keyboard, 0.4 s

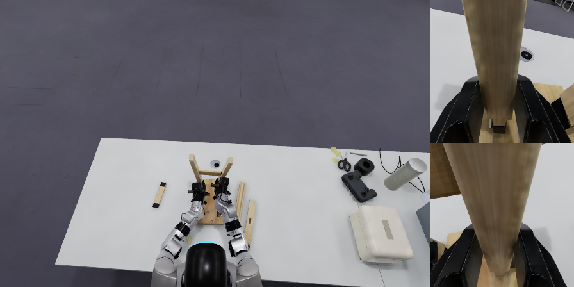R 52 1108 554, -3 46 89, 96 25 -10, 22. L -43 1128 554, 6 30 95, 98 -20 0, 21. Camera 1207, 2 82 57, 100 -3 0

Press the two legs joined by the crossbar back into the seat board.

R> d3 r3 w2 i2 q1 l3 x22 L> a1 r3 w2 i2 j2 x21
